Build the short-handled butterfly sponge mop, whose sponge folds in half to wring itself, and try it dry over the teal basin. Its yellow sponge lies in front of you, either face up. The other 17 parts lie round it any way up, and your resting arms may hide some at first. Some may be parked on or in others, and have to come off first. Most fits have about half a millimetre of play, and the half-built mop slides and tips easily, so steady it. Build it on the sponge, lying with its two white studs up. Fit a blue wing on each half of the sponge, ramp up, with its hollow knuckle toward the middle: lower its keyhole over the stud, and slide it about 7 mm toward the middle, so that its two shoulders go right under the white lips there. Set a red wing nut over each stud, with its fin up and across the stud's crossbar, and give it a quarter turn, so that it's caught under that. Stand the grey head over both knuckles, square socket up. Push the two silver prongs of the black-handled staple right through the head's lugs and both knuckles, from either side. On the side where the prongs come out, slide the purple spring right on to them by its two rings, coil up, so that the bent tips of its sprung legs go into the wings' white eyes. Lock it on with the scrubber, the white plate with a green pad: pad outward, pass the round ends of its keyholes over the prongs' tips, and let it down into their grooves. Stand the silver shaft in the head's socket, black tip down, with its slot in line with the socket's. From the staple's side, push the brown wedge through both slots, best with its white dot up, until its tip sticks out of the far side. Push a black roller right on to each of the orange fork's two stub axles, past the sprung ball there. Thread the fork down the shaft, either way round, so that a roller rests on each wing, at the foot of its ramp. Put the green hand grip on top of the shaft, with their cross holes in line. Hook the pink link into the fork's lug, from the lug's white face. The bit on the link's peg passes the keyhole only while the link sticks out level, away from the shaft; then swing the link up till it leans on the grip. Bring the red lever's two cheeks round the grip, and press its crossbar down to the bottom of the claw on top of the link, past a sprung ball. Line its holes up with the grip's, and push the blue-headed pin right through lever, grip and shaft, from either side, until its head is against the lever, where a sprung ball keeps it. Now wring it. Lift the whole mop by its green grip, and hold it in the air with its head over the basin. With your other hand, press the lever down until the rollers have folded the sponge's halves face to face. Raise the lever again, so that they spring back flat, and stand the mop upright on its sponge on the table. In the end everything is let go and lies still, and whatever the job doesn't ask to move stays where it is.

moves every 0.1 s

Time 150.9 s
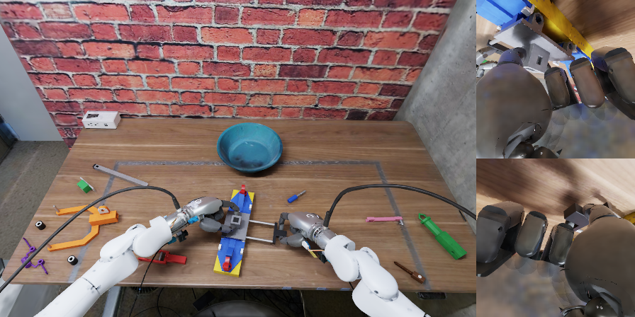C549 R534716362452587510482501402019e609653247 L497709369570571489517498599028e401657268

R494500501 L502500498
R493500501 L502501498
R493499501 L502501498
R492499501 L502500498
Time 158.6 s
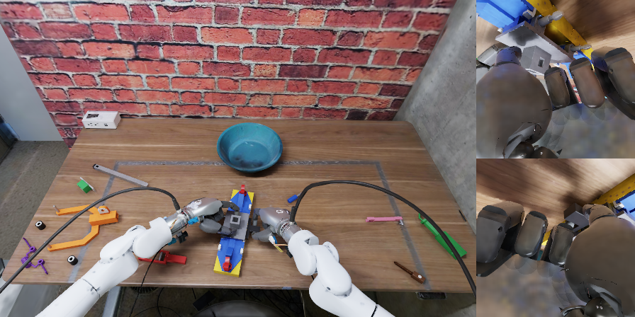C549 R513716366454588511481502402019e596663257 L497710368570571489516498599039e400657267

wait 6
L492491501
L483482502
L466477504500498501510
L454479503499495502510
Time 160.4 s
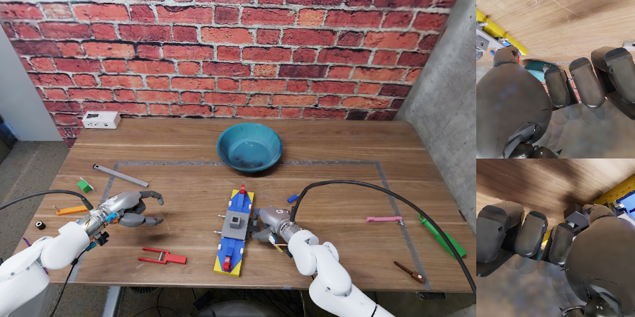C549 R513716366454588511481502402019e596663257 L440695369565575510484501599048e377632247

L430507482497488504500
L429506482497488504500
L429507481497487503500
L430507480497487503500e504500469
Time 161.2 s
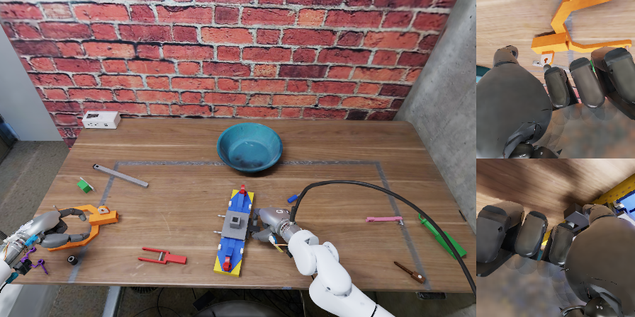C549 R513716366454588511481502402019e596663257 L385698358551582526452502588048e377626226

L432511476498488503500
L432512476498488504500
L433514475498488504500
L435514474498488503500
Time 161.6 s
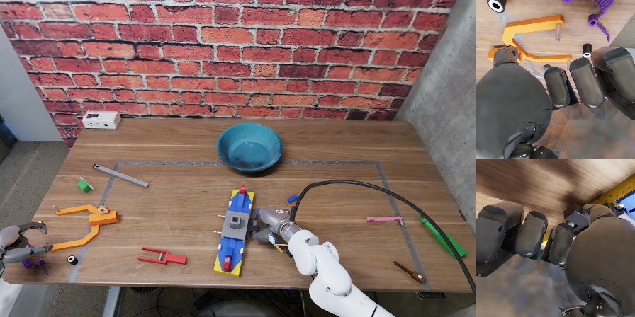C549 R513716366454588511481502402019e596663257 L356703349542585533436501577048e378627223

L442514475498489502500
L450512478499491502500
L464510484499493502500
L474510486499495502500
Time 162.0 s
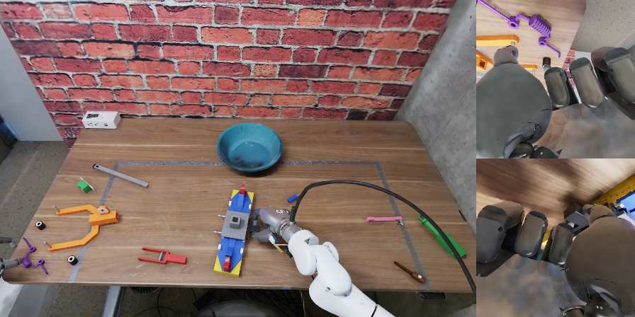C549 R513716366454588511481502402019e596663257 L338708341535586537428500569048e378628223

L488506492
L496503497
hold
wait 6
L500509499
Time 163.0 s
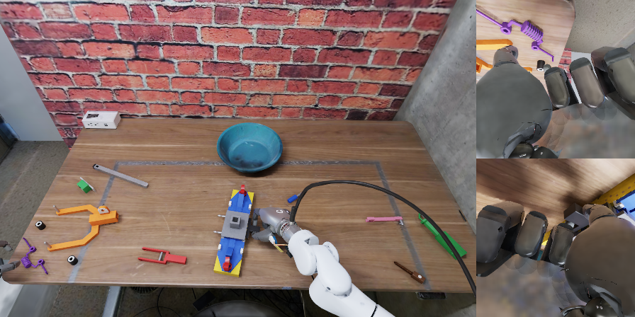C549 R513716366454588511481502402019e596663257 L336709340534587537427500568048e378628223

L500518498
L500523497
L500520499
L500515500500499499500
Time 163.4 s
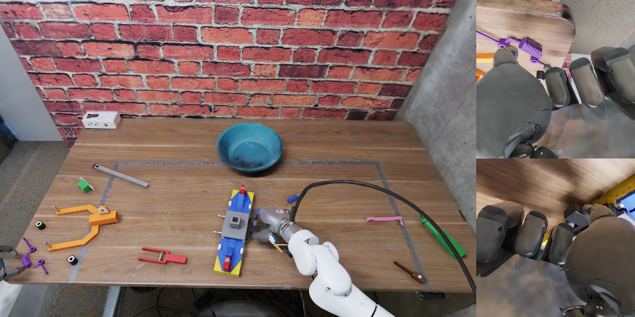C549 R513716366454588511481502402019e596663257 L336717339534587537427500568048e379632226

L501512501
L502510502
L503509503
L502507502
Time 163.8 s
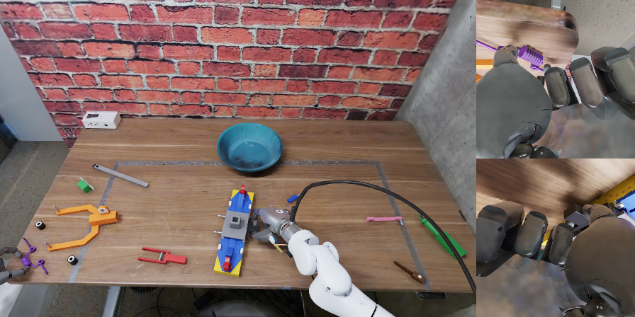C549 R513716366454588511481502402019e596663257 L337720340534586537427500568048e380634228

L502507502
L502507502
L502505502
L501503501
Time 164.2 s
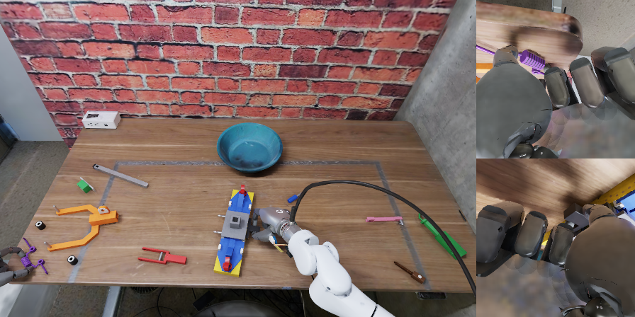C549 R513716366454588511481502402019e596663257 L338722341534586537427500568048e380636229

L500503500
L500502499
L500502499
L500502499500500499460
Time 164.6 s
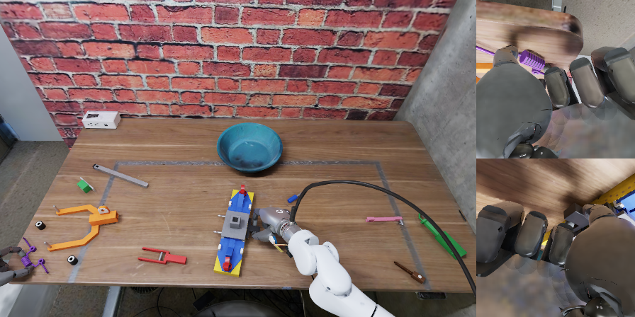C549 R513716366454588511481502402019e596663257 L338722341535586537427500568039e380636230

L500502499500500499460
L499502498499500500473
L500502498499500500473
L500502498499500500473
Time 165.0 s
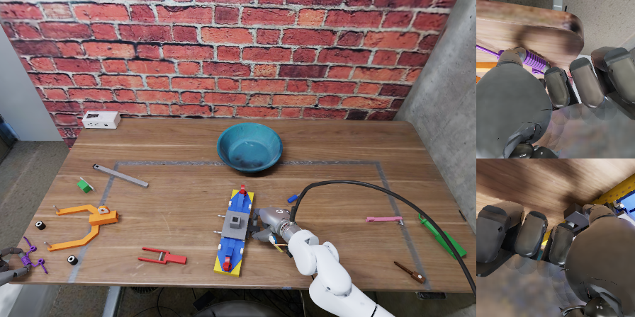C549 R513716366454588511481502402019e596663257 L338722342535586537427500568029e380636230

L500502498
L500502497
L500502497
L500502498
L500502498
L500502498
L500502498
L500502498
L500502498
L500502498
L500502498
L500501498
L500501498
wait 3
L500487499
L500472500
L511457508496507501490
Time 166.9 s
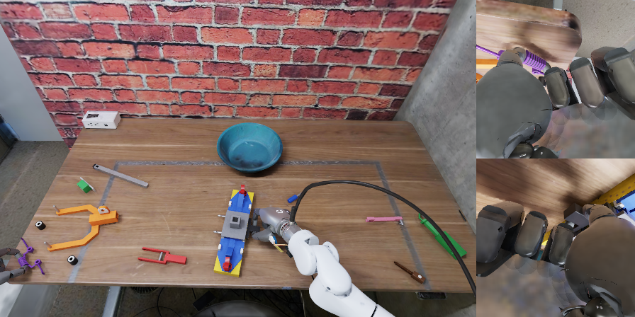C549 R513716366454588511481502402019e596663257 L338719340535587535426502568029e380633227

L523449516492515502490
L533449523489521504490
L536455525487523505490
L540460527487524507490
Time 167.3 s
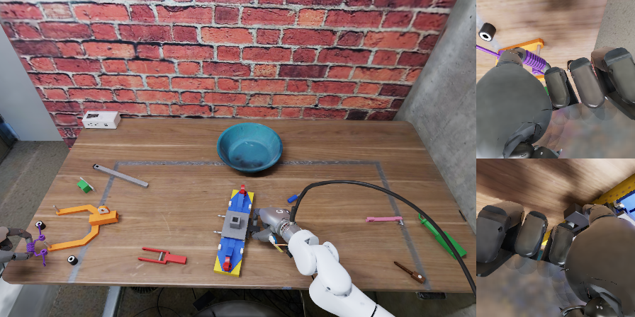C549 R513716366454588511481502402019e596663257 L349704344538592510445514582029e374619231

L541463529489525509490
L544468529490525511490
L544472528491525512490e498481539
L544476528493524513490e500484537
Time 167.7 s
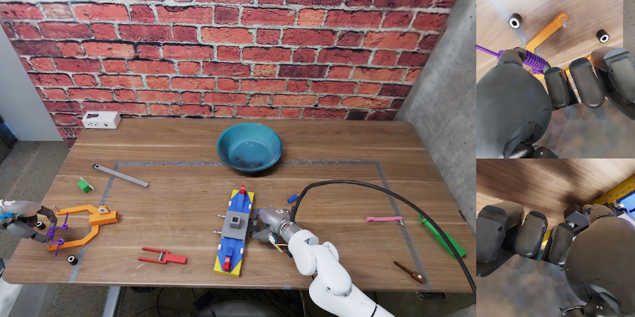C549 R513716366454588511481502402019e596663257 L367694352519596479475525594029e372609247

L543477529495522513490
L543480529497521514490
L542483527498521515490
L546485530501521517490
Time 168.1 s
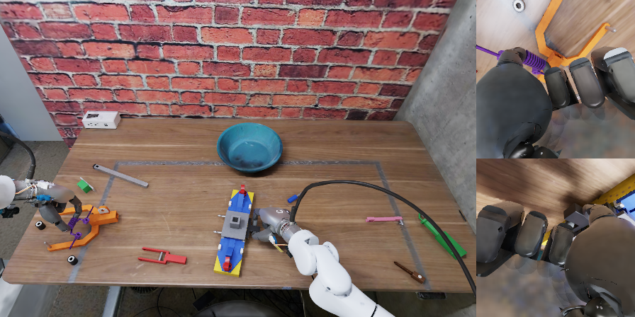C549 R513716366454588511481502402019e596663257 L381691358494595470495530595029e373608258

L552484534503523520490e503519530
L560487537505525523490e507536531
L568490541508526525490e513548536
L576493543511525523490
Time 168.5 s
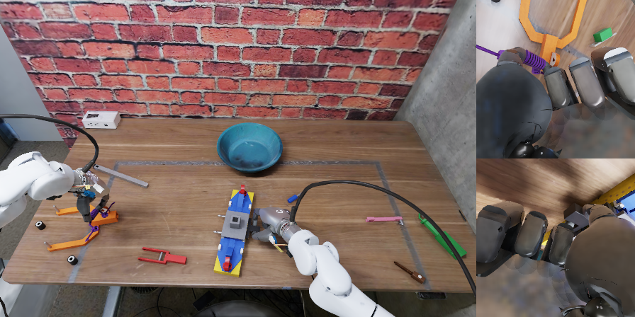C549 R513716366454588511481502402019e596663257 L396691368455587481512528595029e376619267

L575498537512521518490
L562508528513517518490
L560515524514516518490
L559522520514514516490
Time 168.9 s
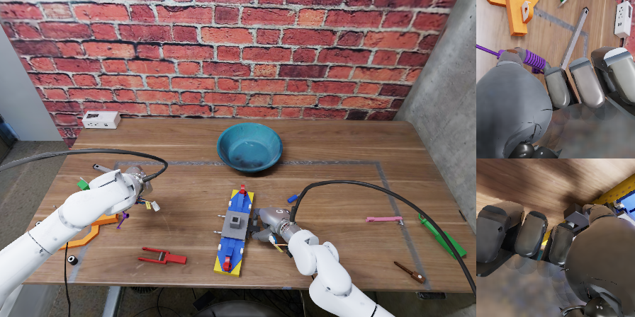C549 R513716366454588511481502402019e596663257 L416695379429570509526514595029e385635275

L557527518514512515490
L550530514512510511490
L543532510510509508490
L528526508508506506490
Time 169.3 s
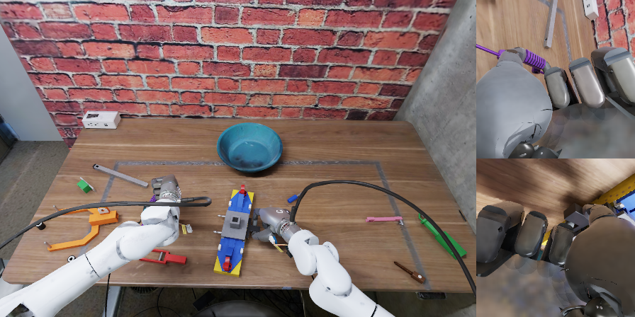C549 R513716366454588511481502402019e596663257 L431703385421554529535502593029e394647277

L522525503505504504490
L512513502502502502490
L506505501
L501498503
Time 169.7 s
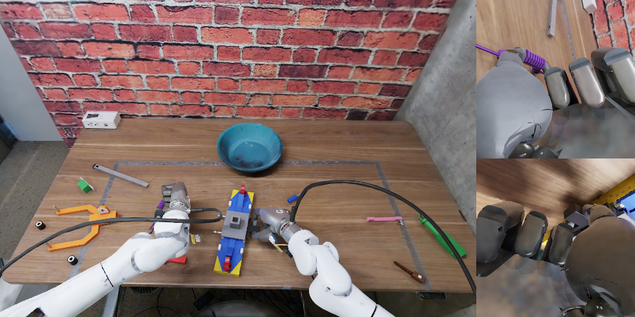C549 R513716366454588511481502402019e596663257 L436710385420550533538500592029e399651277

L501497504
L501497504
L501497504
L501496504
L501496504
L501497503
L501497503
L501497503
L500497502
L500498501
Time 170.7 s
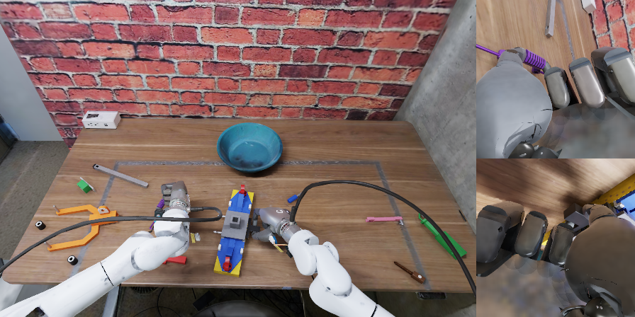C549 R513716366454588511481502402019e596663257 L436709386420550533539500592029e399651277

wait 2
L501502501
L501505501
L500507500
L500508499
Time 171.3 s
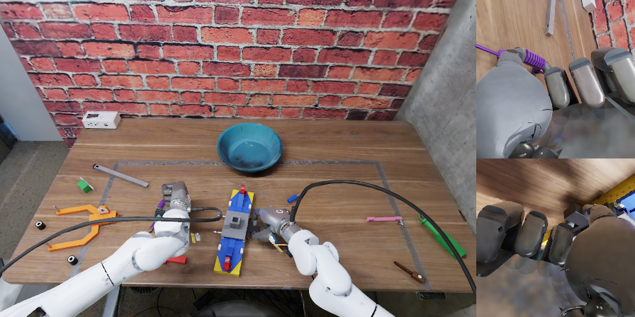C549 R513716366454588511481502402019e596663257 L437710386420550534539499592029e399652277

L501508499
L501509498
L501508498
L500507498
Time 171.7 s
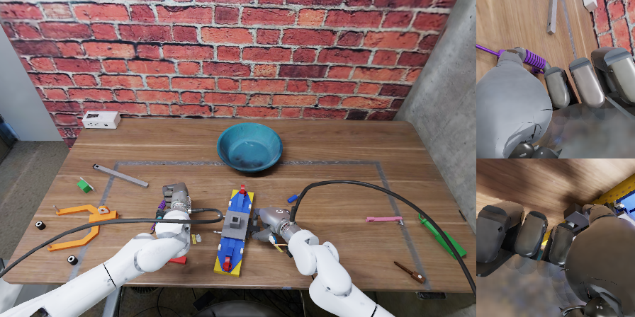C549 R513716366454588511481502402019e596663257 L437712386420550534539499592029e400652277

L500506498
L500506498
L500506498
L500506498
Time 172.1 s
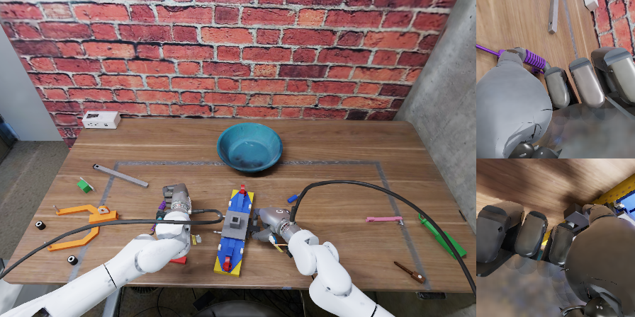C549 R513716366454588511481502402019e596663257 L437713386420550534539499592029e400653277

L501505498
L501504498
L500503498
L500502498
L500502498
L500502498
L500502498
L500502498
L500502499
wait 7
L500501499500500499528
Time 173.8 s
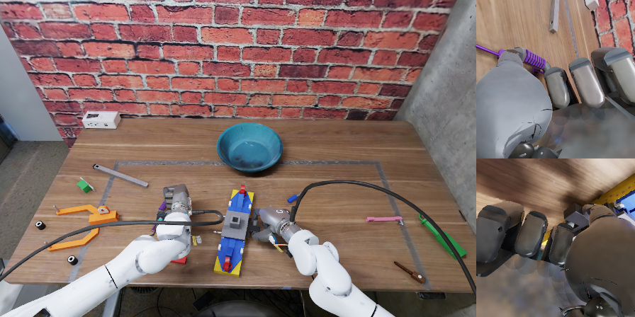C549 R513716366454588511481502402019e596663257 L437714386420550534539499592030e400653277

L500501499500500499528
L500501499500500500522
L499500499500500500505
hold
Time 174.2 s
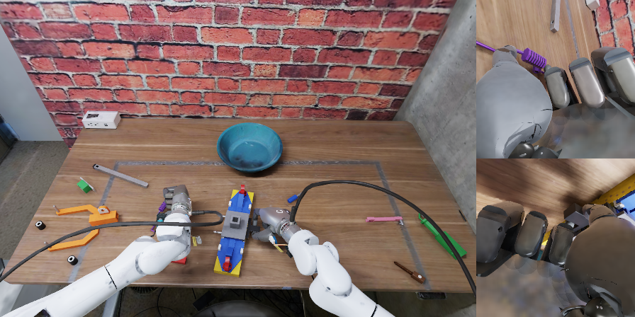C549 R513716366454588511481502402019e596663257 L437715386421551534539499592052e400653276

hold
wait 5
L499498501
L497496500
L497495501498500494500
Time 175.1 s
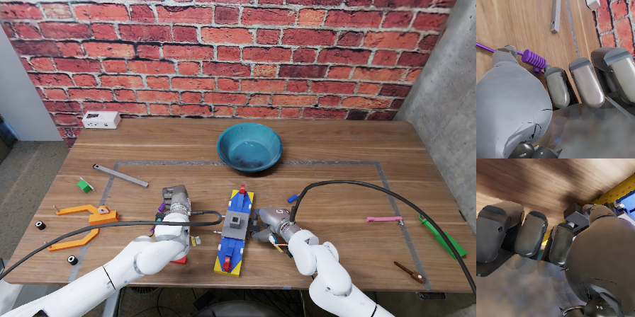C549 R513716366454588511481502402019e596663257 L437715385422553533539499592052e399652276

L498495501495500487500
L495491504493500479500
L493488506491499473500
L488487508490499469500
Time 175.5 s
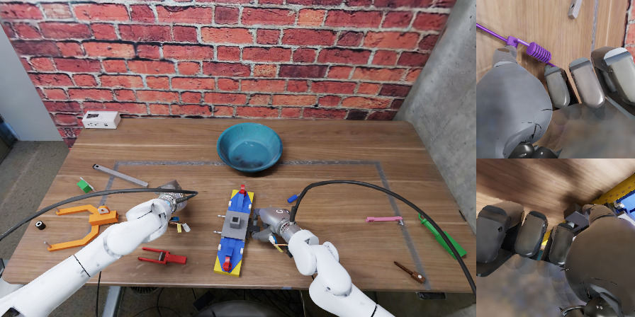C549 R513716366454588511481502402019e596663257 L439715384441577525540500592052e392646275

L486490508489498467500
L482494508489498469500
L483497508489498470500
L485498507491498476500
